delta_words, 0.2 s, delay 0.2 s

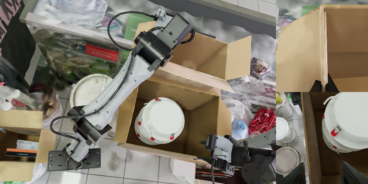R 319 604 25, -59 79 17, 27 0 96, 45. L 158 564 378, 13 75 65, 98 1 -21, 4. Camera 892, 17 93 32, 98 -18 0

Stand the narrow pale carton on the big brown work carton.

R left 12 near 11 tipaway 1 ccw 6 tipleft 2 close 1 L right 23 down 11 away 2 tipaway 1 ccw 3 tipleft 2 close 4
